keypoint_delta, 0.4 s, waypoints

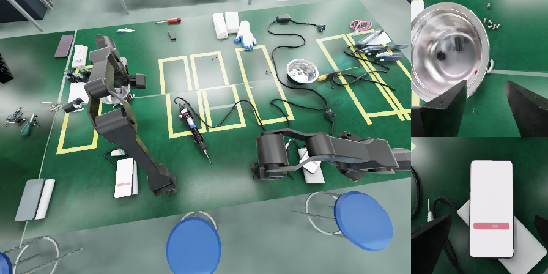R 457 554 126, 28 91 32, 74 0 -67, 85. L -387 551 459, -33 90 29, 94 30 16, 39. Camera 659, -1 94 34, 100 1 0

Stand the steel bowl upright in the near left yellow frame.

R517554512497499503503499496 L484541531504501502496498500
